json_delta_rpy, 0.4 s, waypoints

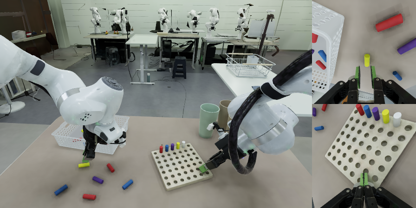R 397 -172 31, 4 64 -76, 79 -49 -37, 0. L 409 277 54, 4 40 -92, -95 -27 -16, 25. Camera -87 -11 565, 88 4 -48, 5 -100 1

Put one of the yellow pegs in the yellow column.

{"right": {"position": {"x": 1.2, "y": 1.4, "z": -1.7}, "rotation": {"roll": 0.4, "pitch": -0.1, "yaw": 0.0}}, "left": {"position": {"x": 0.0, "y": 0.2, "z": 0.1}}}
